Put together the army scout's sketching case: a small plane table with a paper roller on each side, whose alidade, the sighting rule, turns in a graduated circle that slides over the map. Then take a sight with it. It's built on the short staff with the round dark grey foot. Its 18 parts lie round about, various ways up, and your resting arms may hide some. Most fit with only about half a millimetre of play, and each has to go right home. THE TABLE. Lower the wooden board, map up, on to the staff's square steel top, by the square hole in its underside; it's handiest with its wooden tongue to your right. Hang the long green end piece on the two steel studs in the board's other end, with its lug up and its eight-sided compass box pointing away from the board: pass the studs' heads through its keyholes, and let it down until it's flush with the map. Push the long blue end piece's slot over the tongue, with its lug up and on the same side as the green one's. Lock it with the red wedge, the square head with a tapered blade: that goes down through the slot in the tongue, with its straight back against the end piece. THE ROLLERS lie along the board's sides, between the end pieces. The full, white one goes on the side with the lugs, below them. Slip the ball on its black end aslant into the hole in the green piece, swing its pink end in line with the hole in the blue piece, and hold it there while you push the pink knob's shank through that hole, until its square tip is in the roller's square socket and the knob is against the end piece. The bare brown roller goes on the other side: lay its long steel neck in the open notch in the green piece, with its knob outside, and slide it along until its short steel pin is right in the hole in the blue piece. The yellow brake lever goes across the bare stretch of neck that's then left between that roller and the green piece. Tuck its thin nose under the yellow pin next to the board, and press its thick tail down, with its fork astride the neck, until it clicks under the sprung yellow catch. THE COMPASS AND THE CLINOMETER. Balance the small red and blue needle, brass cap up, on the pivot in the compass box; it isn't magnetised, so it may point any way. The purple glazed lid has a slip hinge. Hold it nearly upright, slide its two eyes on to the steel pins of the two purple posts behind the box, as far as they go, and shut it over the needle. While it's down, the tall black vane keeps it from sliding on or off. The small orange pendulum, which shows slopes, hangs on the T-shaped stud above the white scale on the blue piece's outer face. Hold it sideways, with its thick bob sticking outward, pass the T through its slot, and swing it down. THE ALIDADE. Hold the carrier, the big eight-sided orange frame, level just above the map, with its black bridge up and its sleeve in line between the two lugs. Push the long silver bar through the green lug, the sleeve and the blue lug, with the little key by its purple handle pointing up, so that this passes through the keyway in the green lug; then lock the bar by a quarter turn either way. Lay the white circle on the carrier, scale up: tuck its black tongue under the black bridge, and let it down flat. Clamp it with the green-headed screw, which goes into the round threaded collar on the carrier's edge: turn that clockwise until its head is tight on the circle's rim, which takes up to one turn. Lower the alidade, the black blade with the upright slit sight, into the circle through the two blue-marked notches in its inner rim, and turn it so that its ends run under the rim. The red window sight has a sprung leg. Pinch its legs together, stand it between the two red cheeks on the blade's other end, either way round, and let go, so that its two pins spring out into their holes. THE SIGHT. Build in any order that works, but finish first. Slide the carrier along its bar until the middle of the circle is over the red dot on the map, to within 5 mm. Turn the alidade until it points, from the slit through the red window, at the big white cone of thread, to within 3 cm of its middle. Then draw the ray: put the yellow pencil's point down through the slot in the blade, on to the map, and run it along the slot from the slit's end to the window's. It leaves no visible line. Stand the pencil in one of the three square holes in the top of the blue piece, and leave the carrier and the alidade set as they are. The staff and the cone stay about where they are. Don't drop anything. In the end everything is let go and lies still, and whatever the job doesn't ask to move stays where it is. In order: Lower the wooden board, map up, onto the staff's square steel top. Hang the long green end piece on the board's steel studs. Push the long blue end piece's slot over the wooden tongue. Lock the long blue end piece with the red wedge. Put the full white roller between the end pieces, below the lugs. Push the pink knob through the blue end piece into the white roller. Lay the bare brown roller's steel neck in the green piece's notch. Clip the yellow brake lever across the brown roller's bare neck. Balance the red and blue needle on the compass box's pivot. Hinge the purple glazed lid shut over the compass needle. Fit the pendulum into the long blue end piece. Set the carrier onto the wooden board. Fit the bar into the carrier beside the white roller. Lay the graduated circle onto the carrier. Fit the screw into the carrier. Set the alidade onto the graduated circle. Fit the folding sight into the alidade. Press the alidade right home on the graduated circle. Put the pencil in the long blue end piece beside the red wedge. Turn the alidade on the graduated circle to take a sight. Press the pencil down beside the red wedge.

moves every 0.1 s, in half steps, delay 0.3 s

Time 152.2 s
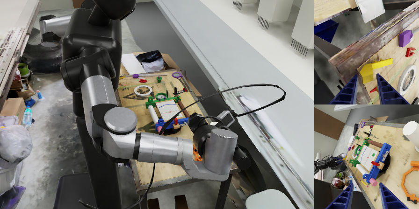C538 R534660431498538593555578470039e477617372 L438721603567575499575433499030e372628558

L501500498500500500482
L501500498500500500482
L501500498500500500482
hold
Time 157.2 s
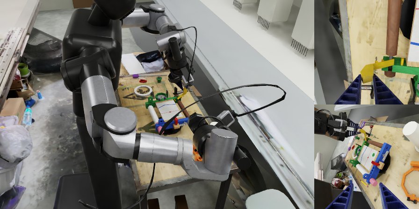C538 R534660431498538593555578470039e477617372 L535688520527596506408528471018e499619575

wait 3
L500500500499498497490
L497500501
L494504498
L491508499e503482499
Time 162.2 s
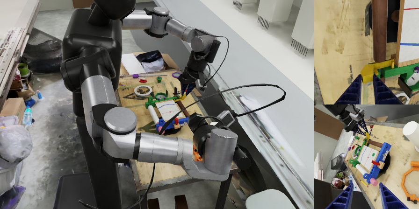C538 R534660431498538593555578470039e477617372 L534697521474596491408473471018e503620564

L502502504
L502500504
hold
hold
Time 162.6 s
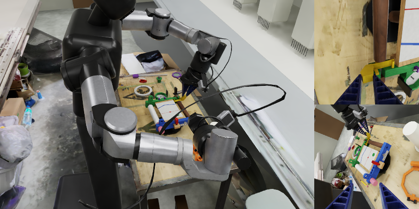C538 R534660431498538593555578470039e477617372 L534698521467594488411465471018e504620559

hold
hold
L502500501500500500514
L502500501500500500508
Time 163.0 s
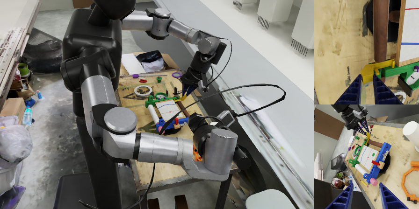C538 R534660431498538593555578470039e477617372 L534698521467594488411465471018e504620559

L500500500500498500505
hold
hold
hold
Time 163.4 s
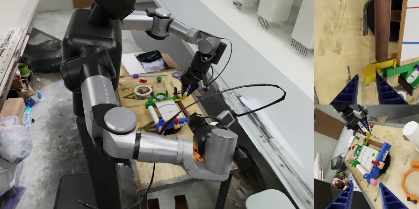C538 R534660431498538593555578470039e477617372 L534699521467594488411465471026e504620558

hold
hold
hold
L504490501
L506482502
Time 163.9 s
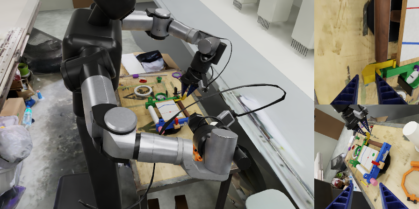C538 R534660431498538593555578470039e477617372 L534699521467594488411465470026e505619558

L512468503
L516460505
L516458505
L514460504500502500500
L509476501e504476491
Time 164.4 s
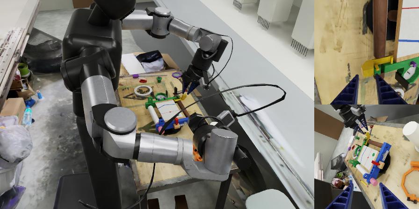C538 R534660431498538593555578470039e477617372 L536694522467593488411465470026e505618558

L504492498e503484495
L502500504
hold
hold
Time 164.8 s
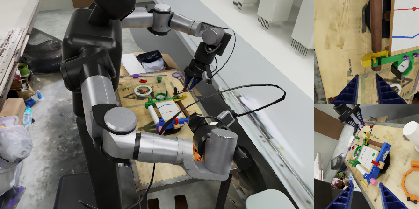C538 R534660431498538593555578470039e477617372 L537688522466593488411464471026e506613557

hold
L479506517504492498500
L454512534507486497500
L427522550509484501500
L415524554512480500500
L410526558512478500500
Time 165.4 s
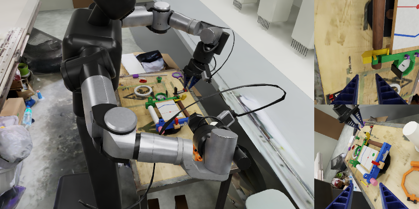C538 R534660431498538593555578470039e477617372 L534689526469594489413467464026e503612565

L408526557510480499500
L409526560513480499500
L409524560512478500500
L410524558510478499500
